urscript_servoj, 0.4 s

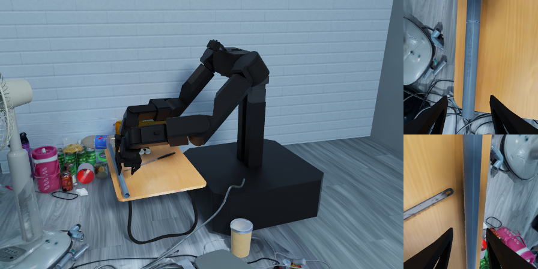R joints -41 6 26 -59 18 67 56, 662 -103 76, 34 0 -94, 94 0 34, 42. L joints 54 -18 -48 46 11 -65 -37, 674 140 91, 17 -31 -94, -99 -7 -15, 53. Torso joints 279. Base. Camera 840 1598 790, -32 -88 -34, -94 34 0
servoj([-0.7164, 0.0979, 0.4518, -1.0364, 0.3081, 1.1632, 0.9688]) # right
rq_move(147) # right
servoj([0.9369, -0.3175, -0.8349, 0.7970, 0.1930, -1.1265, -0.6391]) # left
rq_move(120) # left
set_torso([0.279])
set_base([0.000, 0.000, 0.0000])

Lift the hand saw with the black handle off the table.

servoj([-0.6176, 0.0974, 0.3221, -1.1826, 0.2129, 1.1725, 1.1631]) # right
rq_move(144) # right
servoj([0.8940, -0.3520, -0.7519, 0.9511, 0.3987, -1.1561, -0.8798]) # left
